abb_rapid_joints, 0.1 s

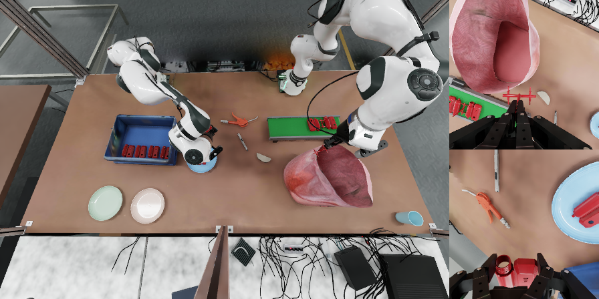R joints 22 56 23 -49 8 75 -3, 467 -75 206, -61 6 -79, 53 -71 -46, 66. L joints -17 14 10 -80 -2 94 -31, 627 437 426, 2 0 -100, 40 -92 0, 4. Camera 869 24 1056, -34 -1 -94, 0 100 -2
T_ROB_R: MoveAbsJ [22.0,55.8,22.6,-49.3,8.3,75.0,-2.6], vmax, fine, tool0;
T_ROB_R: g_MoveTo 65.9;
T_ROB_L: MoveAbsJ [-17.4,13.5,9.8,-79.9,-2.0,94.0,-31.1], vmax, fine, tool0;
T_ROB_L: g_MoveTo 4.3;

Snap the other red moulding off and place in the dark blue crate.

T_ROB_R: MoveAbsJ [22.2,55.9,22.5,-49.2,7.5,75.0,-2.8], vmax, fine, tool0;
T_ROB_R: g_MoveTo 25.8;
T_ROB_L: MoveAbsJ [-10.6,22.0,10.9,-67.8,-4.3,89.4,-14.8], vmax, fine, tool0;
T_ROB_L: g_MoveTo 0.0;
